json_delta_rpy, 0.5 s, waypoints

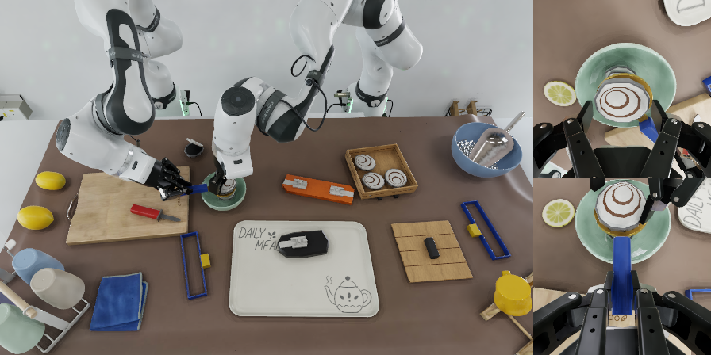R 501 -244 91, -12 61 -79, 98 20 0, 20. L 479 -143 85, -10 -18 -98, 89 -47 0, 73. Camera 1044 -44 891, -58 3 -81, 3 100 1

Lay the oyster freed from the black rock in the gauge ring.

{"right": {"position": {"x": -0.2, "y": -0.1, "z": -1.0}, "grip": 0.00}, "left": {"position": {"x": 0.8, "y": -1.3, "z": -9.3}, "rotation": {"roll": 0.0, "pitch": 0.0, "yaw": -0.4}, "grip": 0.98}}
